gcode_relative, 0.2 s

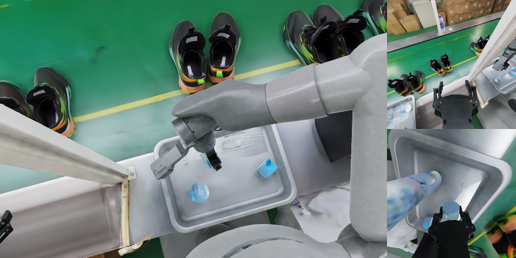R 279 -28 59, -19 -11 -98, 93 28 -21, 49. L 262 422 340, 76 -30 -58, -38 -92 -3, 70. Camera 180 50 942, 21 -6 -98, -29 -96 0

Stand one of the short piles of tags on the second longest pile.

T1 G91 G1 X1.6 Y0.0 Z40.3 A5.9 B4.8 C0.6 S31.3
